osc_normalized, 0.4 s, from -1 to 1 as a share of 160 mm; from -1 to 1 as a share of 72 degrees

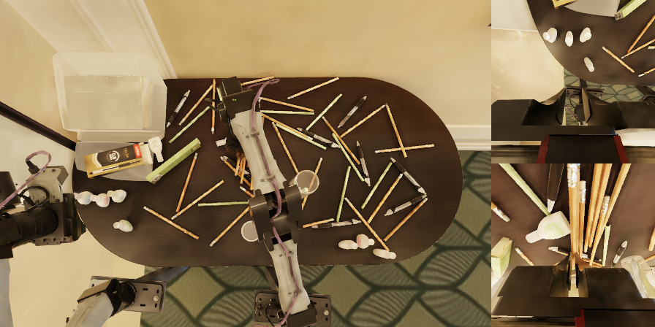R 416 -52 33, -2 -1 -100, -11 -99 1, 6. L 172 311 173, 25 3 -97, 12 -99 0, 36. Camera 195 -85 822, 24 2 -97, 8 -100 0

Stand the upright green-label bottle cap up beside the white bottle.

[0.004, 0.002, -0.005, -0.005, 0.003, 0.000, 0.58, 0.000, 0.000, 0.000, 0.000, 0.000, 0.000, 0.16]
